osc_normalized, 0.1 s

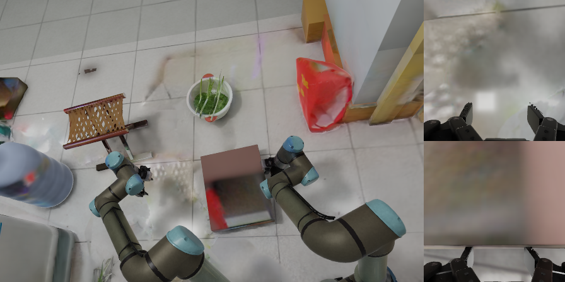R 546 -142 59, -9 41 -91, 99 -9 -14, 67. L 661 427 124, -12 -6 -99, -92 38 9, 73. Camera 140 -46 1503, 43 7 -90, -23 -95 -19

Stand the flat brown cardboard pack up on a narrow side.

[0.005, 0.105, -0.019, 0.083, 0.124, -0.028, -0.21, -0.073, -0.068, -0.053, -0.064, 0.124, 0.106, -0.66]
